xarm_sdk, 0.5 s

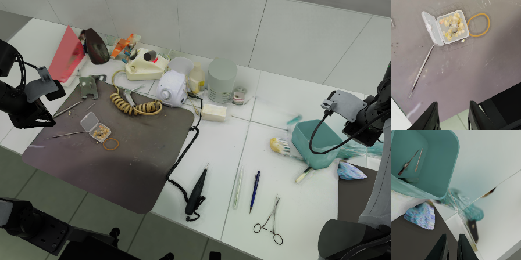R 527 -392 202, 40 -15 -90, 86 -28 43, 11. L 254 368 193, 21 -13 -97, -47 -88 1, 26. Camera 101 -119 720, 45 18 -88, 38 -93 0
right.set_servo_cartesian([527.3, -392.0, 202.4, 154.5, 1.0, 71.8])
right.set_gripper_position(93)
left.set_servo_cartesian([253.7, 367.8, 192.7, 179.2, -14.3, -27.8])
left.set_gripper_position(229)

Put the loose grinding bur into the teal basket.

finish()
